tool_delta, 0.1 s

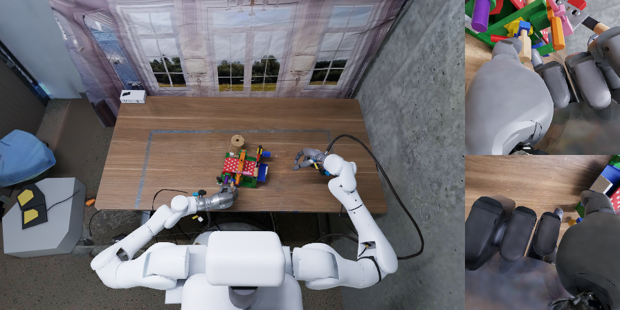R 306 1154 576, -39 90 -21, -38 -36 -85, 31, tips -66 -140 233, -63 -180 234, -26 -135 139, -12 -143 129, 5 -151 122. L 6 1239 506, 28 25 93, 94 -25 -21, 14, tips -65 157 216, -65 179 216, -32 147 125, -13 153 117, 9 153 118. Camera 1335, 1 88 48, 100 -1 0

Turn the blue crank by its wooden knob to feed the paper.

R500500500500500500499t500500500i500500500r500500500 L502521500499501499486m500500500
